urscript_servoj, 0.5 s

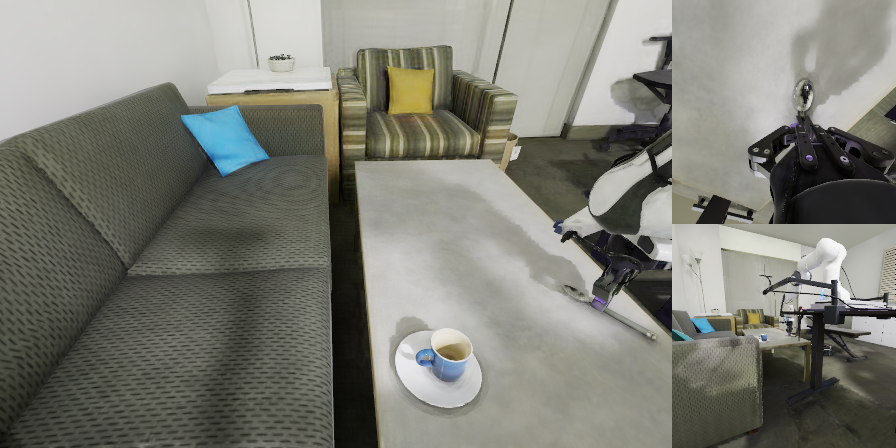R joints 4 96 -19 -59 39 149 128, 622 -126 17, 0 1 -100, 36 -93 -1, 11. Camera 274 478 519, 82 -15 -55, -20 -98 -2
servoj([0.0634, 1.6727, -0.3254, -1.0246, 0.6854, 2.6074, 2.2315])
rq_move(225)

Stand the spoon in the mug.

servoj([0.0994, 1.2882, -0.3003, -1.4577, 0.6636, 2.6505, 2.1545])
rq_move(255)
